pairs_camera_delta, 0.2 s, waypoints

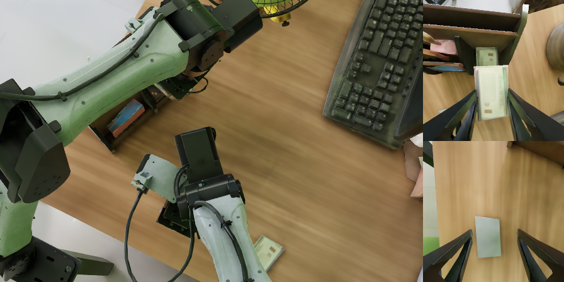R -55 99 918, -31 11 94, 41 -88 23, 76. L -55 -119 874, -19 0 98, 67 -73 13, 48. Camera 947, 0 -26 -97

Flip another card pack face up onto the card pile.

R: position x=-1 y=+14 z=+11 rotation rx=-1.5 ry=-0.2 rz=-2.0 grip=+1 | L: position x=-14 y=+7 z=+2 rotation rx=-1.7 ry=-3.3 rz=+0.4 grip=-6
